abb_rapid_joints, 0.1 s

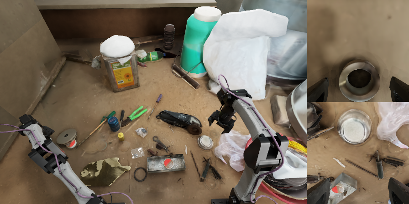R joints 2 110 107 -91 -5 48, 340 -282 201, -8 8 -99, -71 -70 0, 65. L joints 47 158 148 -59 -5 -15, 396 762 33, 17 31 -93, 89 -45 2, 68. Camera -61 72 916, 64 -2 -77, -3 -100 -1
T_ROB_R: MoveAbsJ [2.5,110.3,106.7,-91.0,-4.8,47.7], vmax, fine, tool0;
T_ROB_R: g_MoveTo 65.5;
T_ROB_L: MoveAbsJ [47.3,158.5,147.7,-59.0,-4.9,-15.3], vmax, fine, tool0;
T_ROB_L: g_MoveTo 67.8;

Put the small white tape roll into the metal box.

T_ROB_R: g_MoveTo 64.5;
T_ROB_L: MoveAbsJ [47.5,158.9,145.4,-56.1,-3.8,-14.4], vmax, fine, tool0;
T_ROB_L: g_MoveTo 68.0;
